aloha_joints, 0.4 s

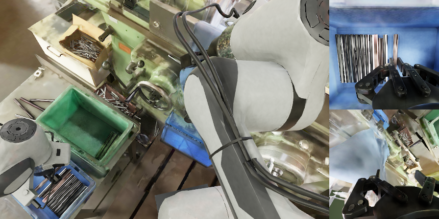R joints -4 -62 -8 -161 -2 127 -10, 350 -360 401, 48 2 -88, -1 100 2, 88. L joints -30 2 -7 -169 5 159 6, 216 145 19, -13 16 -98, 77 64 0, 17. Camera 45 -143 848, 39 -18 -90, -21 -97 11
[-0.527, 0.028, -0.124, -2.945, 0.089, 2.772, 0.106, 0.19, -0.067, -1.090, -0.133, -2.807, -0.043, 2.220, -0.168, 1.00]

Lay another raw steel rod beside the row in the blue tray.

[-0.525, -0.103, -0.143, -2.950, 0.028, 2.645, 0.184, 0.20, -0.067, -1.090, -0.133, -2.807, -0.043, 2.220, -0.168, 1.00]
